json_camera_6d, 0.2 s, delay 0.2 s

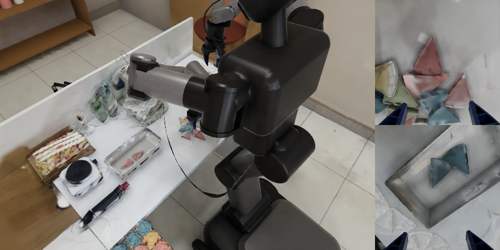R 132 -337 1369, 0 64 77, -95 25 -20, 50. L 48 -8 1174, 1 64 77, -61 61 -50, 52. Camera 1011, 0 -63 -77
{"right": {"position": [0.132, -0.337, 1.369], "rotation": [0.319, 0.730, -0.604, -0.948, 0.246, -0.202], "gripper": 0.050}, "left": {"position": [0.048, -0.008, 1.174], "rotation": [0.790, 0.467, -0.398, -0.613, 0.608, -0.504], "gripper": 0.052}}

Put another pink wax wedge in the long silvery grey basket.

{"right": {"position": [0.132, -0.338, 1.369], "rotation": [0.319, 0.731, -0.604, -0.948, 0.246, -0.203], "gripper": 0.050}, "left": {"position": [0.071, -0.010, 1.176], "rotation": [0.671, 0.571, -0.474, -0.742, 0.521, -0.422], "gripper": 0.052}}
